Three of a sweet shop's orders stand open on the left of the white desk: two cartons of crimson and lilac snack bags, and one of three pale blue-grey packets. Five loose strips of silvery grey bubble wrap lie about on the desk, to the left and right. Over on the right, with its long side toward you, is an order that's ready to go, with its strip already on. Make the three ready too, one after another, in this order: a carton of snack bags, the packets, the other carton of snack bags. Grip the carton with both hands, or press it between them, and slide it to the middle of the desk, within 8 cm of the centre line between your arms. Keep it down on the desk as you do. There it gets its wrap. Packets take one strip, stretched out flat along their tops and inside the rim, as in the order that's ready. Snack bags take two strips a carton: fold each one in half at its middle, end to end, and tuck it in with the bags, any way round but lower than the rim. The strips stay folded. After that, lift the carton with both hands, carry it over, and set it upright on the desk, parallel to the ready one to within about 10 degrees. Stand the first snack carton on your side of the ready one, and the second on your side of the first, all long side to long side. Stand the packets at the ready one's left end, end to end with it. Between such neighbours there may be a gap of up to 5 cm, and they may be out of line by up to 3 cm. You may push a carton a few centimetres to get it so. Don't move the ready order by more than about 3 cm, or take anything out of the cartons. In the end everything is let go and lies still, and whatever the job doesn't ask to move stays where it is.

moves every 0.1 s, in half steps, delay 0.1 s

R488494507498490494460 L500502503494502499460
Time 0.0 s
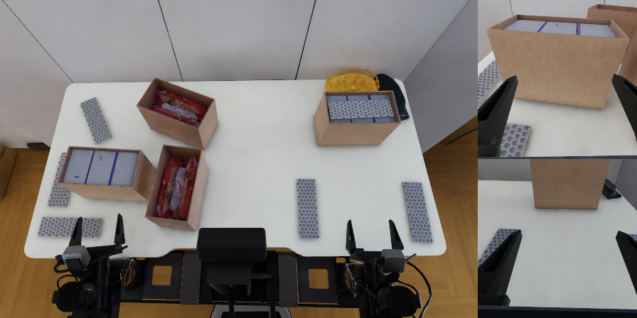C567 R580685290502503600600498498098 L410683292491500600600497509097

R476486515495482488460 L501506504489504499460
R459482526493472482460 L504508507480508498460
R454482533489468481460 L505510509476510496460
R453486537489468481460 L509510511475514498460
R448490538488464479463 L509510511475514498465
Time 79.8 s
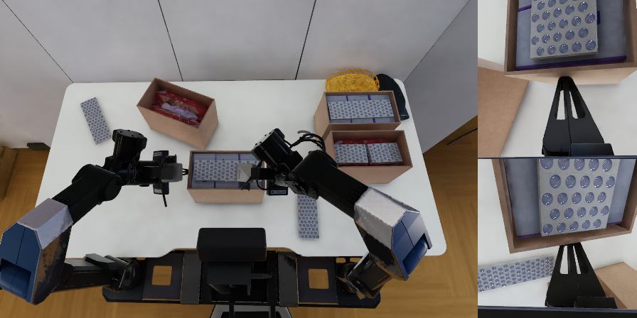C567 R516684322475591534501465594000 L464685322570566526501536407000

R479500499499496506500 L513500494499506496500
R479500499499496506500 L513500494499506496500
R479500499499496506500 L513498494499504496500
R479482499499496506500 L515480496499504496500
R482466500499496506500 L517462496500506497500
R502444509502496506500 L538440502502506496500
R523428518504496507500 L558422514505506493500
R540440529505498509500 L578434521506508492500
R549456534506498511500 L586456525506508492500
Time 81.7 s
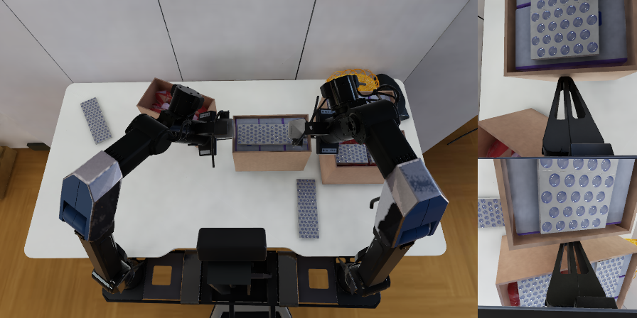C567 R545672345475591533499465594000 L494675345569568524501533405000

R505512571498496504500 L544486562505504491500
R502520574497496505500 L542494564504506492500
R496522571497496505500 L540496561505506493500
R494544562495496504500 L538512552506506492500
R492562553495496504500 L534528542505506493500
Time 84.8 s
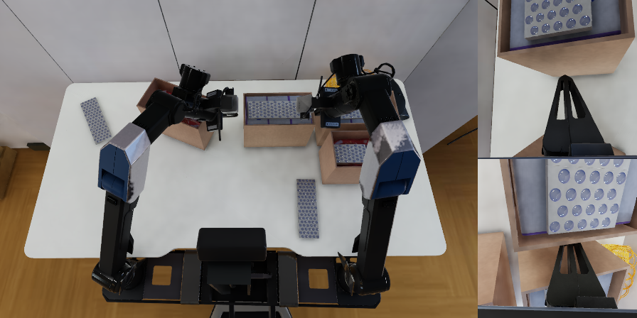C567 R552684366473591532498467594000 L494684367570567526502534406000

R456428459509508505500 L417418525520498493500
R431446477512506508500 L411444527516498494500
R419462490512504511500 L420466522513500497500
R418472498510504512500 L427478522510502500500
R448486499506502508500 L455488514
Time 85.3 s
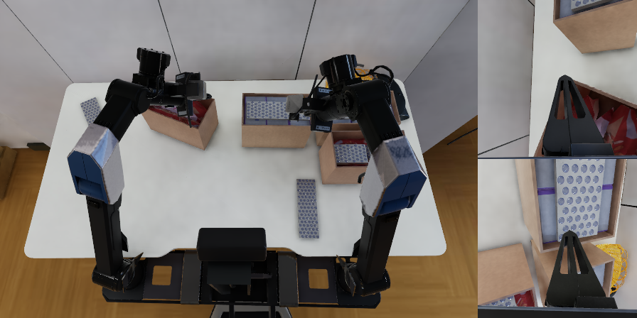C567 R541673360470587539508462592000 L476669372572560535503547412000

R447490502507504505500 L452492517507498499500
R436492501506508508500 L443498519507500499500
R419490500509506511500 L425498523507498499500
R445494499505502506500 L446498519504498499500
R446498498505504506500 L449500517506498501500
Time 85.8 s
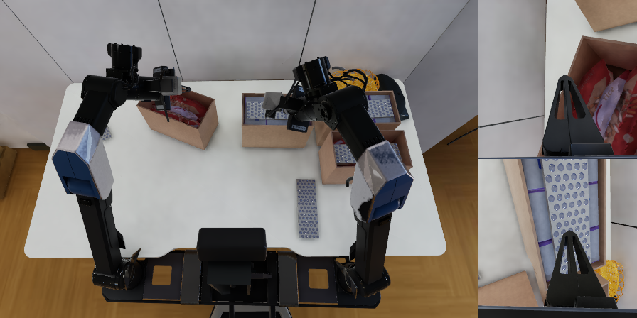C567 R527670360467583545516457589000 L462667377572557539503554416000

R434498502508508509500 L443502519510500500500
R419498500510508509500 L427506524509496498500
R442500496505502506500 L446508519
R442506496505502506500 L450510518504498499500
R434512502505510509500 L444510520509500498500
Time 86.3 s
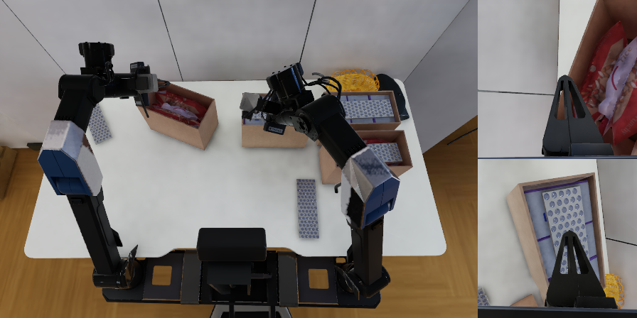C567 R513668361465576554526453584000 L449666381573553544503561421000

R419514500508508509500 L425512526509498498500
R442518496504502505500 L446510519506498501500
R446526498502504506500 L449518517507498499500
R439534501504510507500 L443522516510502497500
R428540500506510508500 L427528519510500497500
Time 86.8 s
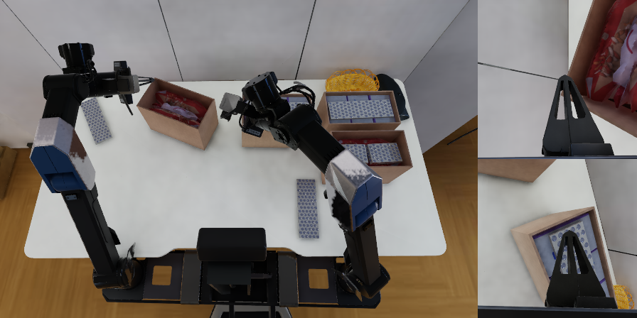C567 R501669361464571561536450579000 L436667384574548547503568427000

R446536495 L446524516
R453546497500506503500 L464540509503504500500
R452552501501510504500 L471554506506510501500
R449560501503510503500 L467564507503508500500
R456552495 L470554507500504500500
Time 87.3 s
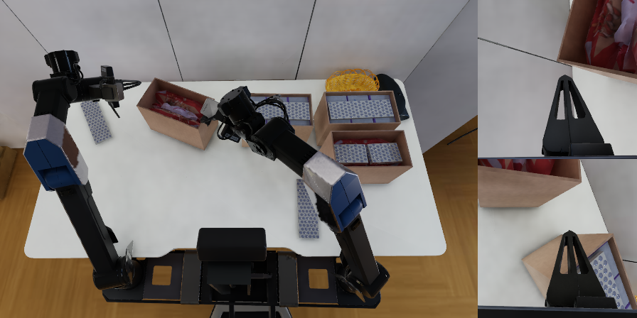C567 R488678362465565567546449573000 L424676387576544548500574433000

R468544496500504500500 L486546502499504498500
R474538500501506502500 L500540497499506498500
R475536498501504502500 L503538495499506498500
R479534497500502503500 L503534497497506500500
R482530497498502501500 L502530499
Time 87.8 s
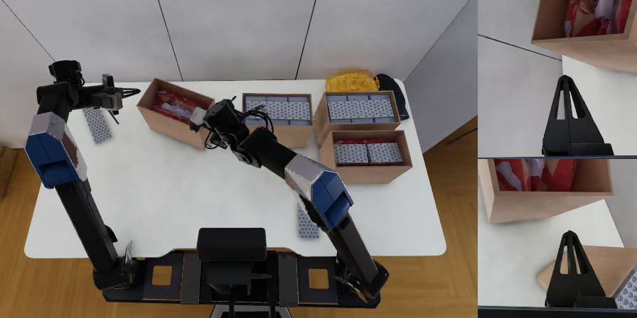C567 R483684362467564569549449571000 L423683387578543545497575433000

R487524497500504500500 L500526500497504500500
R486522499 L502522499
R485520497 L500524497
R486520499500502500500 L500522497499504498500
R489518499 L502518499
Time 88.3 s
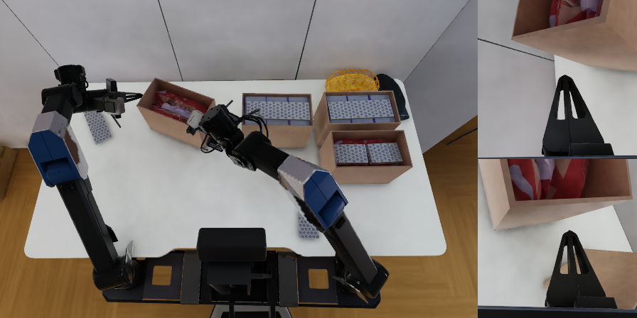C567 R480688362468563570551449569000 L423688386580543542495574433000

R490514498 L498514501
R495510497 L500510500
R496508498 L500506500
R496506498 L500504500
R496504498 L500504500
R496506498 L501504502
R497506497 L500504500
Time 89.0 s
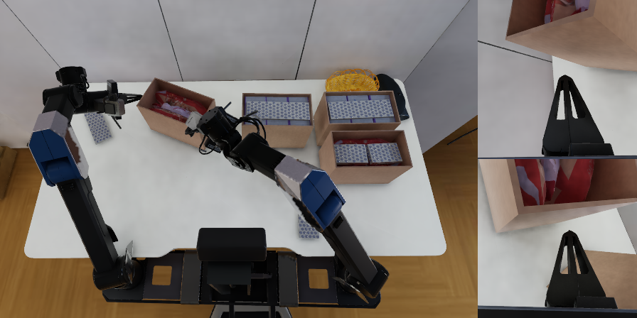C567 R479689362468563571551449569000 L423689386580543541494574433000

L500504500
hold
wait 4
R491496502501500502500 L513500494
R484494506501498504500 L524500491
R481496505 L527498485497502500500
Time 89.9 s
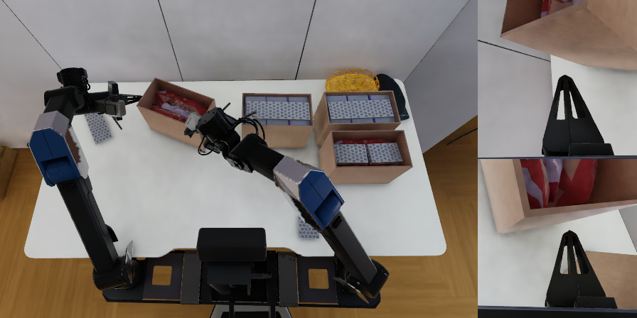C567 R478689362468563571552449569000 L423691386580543541495574433000

R485500504 L524490488
R487502503 L518492490
R488504502500498500500 L516496492
R487502500 L518494490
R487502500 L519494492
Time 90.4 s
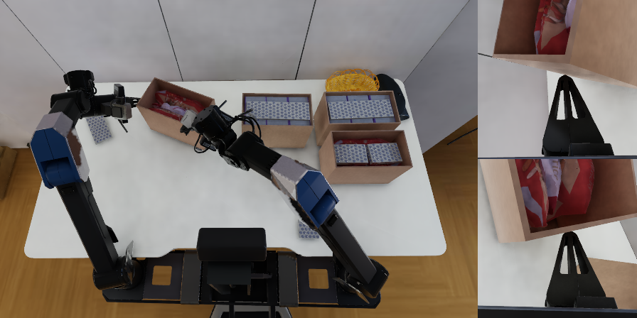C567 R476689363467562571552449569000 L428691384580543541495573432000

R484500500501496502500 L519494492499502498500
R483500501 L521494491
R484498500 L521494491
R484498500 L521494491
R486498499 L521494491499506496500
